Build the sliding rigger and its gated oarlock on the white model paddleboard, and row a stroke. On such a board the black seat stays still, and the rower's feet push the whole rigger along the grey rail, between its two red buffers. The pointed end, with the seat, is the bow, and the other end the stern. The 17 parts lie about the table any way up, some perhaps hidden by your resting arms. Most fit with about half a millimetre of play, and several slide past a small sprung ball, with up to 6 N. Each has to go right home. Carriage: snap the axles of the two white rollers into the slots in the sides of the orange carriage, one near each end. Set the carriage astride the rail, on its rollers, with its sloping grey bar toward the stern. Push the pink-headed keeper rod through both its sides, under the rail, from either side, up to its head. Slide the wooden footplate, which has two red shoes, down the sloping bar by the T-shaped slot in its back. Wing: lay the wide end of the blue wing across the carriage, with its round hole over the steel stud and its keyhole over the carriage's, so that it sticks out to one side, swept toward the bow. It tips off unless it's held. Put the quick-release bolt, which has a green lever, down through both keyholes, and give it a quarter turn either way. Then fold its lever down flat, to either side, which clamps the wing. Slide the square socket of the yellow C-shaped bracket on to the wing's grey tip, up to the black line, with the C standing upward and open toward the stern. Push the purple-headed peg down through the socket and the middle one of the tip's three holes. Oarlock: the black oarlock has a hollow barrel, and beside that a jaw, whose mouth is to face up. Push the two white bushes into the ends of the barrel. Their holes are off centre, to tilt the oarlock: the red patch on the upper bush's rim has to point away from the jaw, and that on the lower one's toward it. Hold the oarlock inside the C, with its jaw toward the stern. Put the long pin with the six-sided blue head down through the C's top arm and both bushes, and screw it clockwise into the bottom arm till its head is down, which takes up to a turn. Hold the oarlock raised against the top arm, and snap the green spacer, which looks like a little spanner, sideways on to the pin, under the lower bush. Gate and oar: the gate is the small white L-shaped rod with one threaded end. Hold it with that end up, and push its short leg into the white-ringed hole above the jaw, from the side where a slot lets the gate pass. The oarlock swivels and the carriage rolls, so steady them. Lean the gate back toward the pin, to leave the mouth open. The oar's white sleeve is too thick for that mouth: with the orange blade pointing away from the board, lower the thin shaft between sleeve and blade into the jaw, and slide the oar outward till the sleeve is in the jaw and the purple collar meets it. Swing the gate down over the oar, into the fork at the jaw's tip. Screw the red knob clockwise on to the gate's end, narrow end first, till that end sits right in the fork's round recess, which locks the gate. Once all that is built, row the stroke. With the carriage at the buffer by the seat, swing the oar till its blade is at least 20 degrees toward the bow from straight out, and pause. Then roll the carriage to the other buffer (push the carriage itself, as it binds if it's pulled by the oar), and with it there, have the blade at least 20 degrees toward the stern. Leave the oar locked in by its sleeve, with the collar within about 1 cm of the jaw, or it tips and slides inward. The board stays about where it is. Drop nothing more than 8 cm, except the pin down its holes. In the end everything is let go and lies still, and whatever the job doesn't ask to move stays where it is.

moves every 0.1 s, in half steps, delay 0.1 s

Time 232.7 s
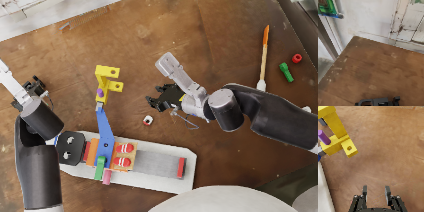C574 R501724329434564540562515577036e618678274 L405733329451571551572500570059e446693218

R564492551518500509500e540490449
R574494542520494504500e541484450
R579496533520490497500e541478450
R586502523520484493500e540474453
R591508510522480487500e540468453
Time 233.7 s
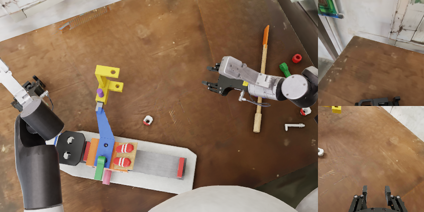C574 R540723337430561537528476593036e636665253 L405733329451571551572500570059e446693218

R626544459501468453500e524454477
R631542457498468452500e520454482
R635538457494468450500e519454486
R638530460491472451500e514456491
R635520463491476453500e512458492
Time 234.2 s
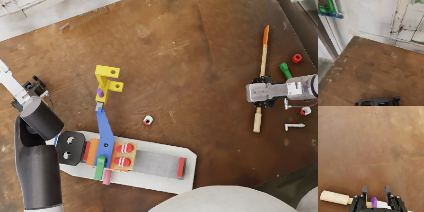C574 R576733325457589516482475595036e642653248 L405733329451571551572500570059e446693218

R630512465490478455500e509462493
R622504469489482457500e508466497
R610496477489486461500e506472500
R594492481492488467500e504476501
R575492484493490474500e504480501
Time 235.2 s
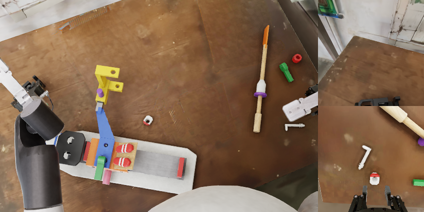C574 R612731318499600500458499591036e644643248 L405733329451571551572500570059e446693218

R505502498
R505502498
R503502497
R503502497
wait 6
R500510500
R500520500500502500500
R499526502500504500500
R499526502
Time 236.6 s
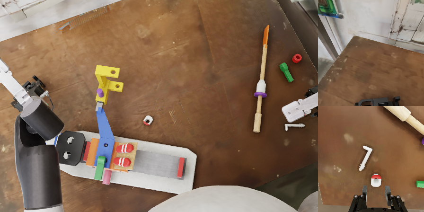C574 R613734317500600500459500591036e644643248 L405733329451571551572500570059e446693218

R499520502
R499516502
R497514501
R497512501
R499508502
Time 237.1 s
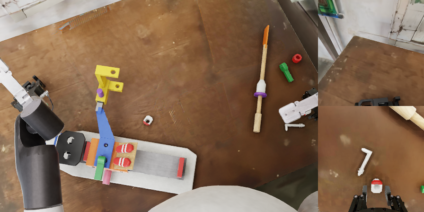C574 R613739317500600500459500591036e644643251 L405733329451571551572500570059e446693218

R499510502
R497512501
R497510501
R497504501502502501488
R497502501502502501488
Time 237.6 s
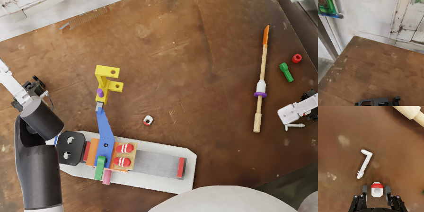C574 R613742317500600500460500592032e643643252 L405733329451571551572500570059e446693218

R497502501500500500468
R497500501500500500474
R497500503500500500479
R497500501500500500479
R497500501500500500479
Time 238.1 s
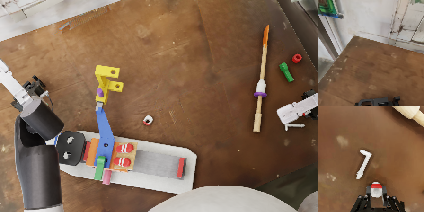C574 R613742317500600500460500592021e643643252 L405733329451571551572500570059e446693218

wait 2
L500486500
L500474500
R500486500 L505454504
R500472500 L510438508507502498490
R493460497501500503490 L532430502511508487490
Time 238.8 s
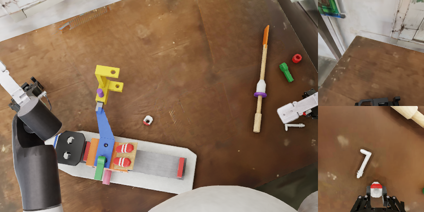C574 R613739318500600500461500592021e643643251 L406728327452572550572500570059e446694217

R488458493500500506490 L547428491513510479490
R472468485497504514490 L551430486513510477490
R460480476497508518490 L553436486515510478490e499508480
R461484478497508518490 L545446490514508480490e488504480
R456486474496508520490e501492481 L537444487511508483490
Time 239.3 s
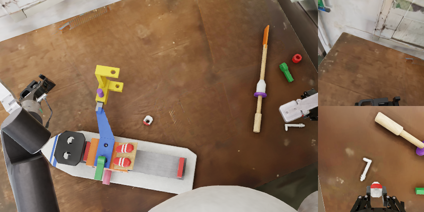C574 R605732313488599497465499594021e644644245 L418715323472575559576479562059e448696213

R449486471495508524490e502490479 L545440483513510479490
R459492467495508519490 L544444487514508482490e491502486
R455492472496508520490 L542446486512506481490e477498482
R445490472495508524490 L542444482512508481490
R449490476495508524490 L540444486512508481490
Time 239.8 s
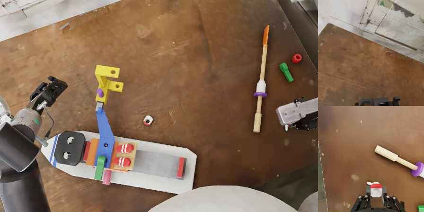C574 R592729305467594494473497596021e644645240 L430703317492574567575460553058e445696209

R446490479495508524490 L543446485512508481490e443484471
R438490482495508524490e500498494 L542442482511508483490
R442492484496506522490e501496498 L538446485510510485490
R443494480496504522490 L541448484511510483490
R435492481496506526490 L546448482513508479490e466486467
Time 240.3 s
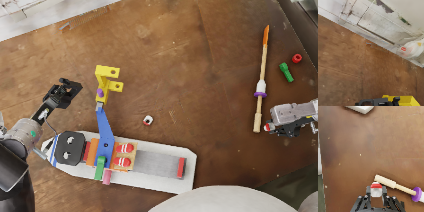C574 R578727301449586493480496598021e643646237 L441694312510569571570444544058e438695203

R442492484496506522490 L541458484512506481490e463484464
R441490485496506522490 L540474481511508483490
R433486484496506526490 L549480479511510478490
R443486486498506523490 L544484481510508480490e483492457
R444480489498506523490 L545484483512508481490e480488453
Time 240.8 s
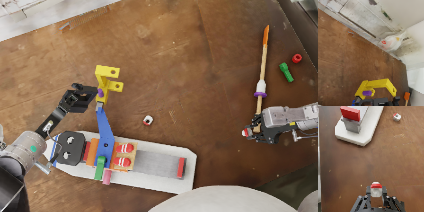C574 R562724297431572493486497599021e643650235 L453687307528559576560428534058e434694194

R437470490496504526490 L547490478510510480490
R441472492495504524490e498510506 L547490480508510480490
R442470494498504523490 L544488481510508480490
R438466493497504525490 L551484479513510479490
R442466494497504525490 L549488480510510480490
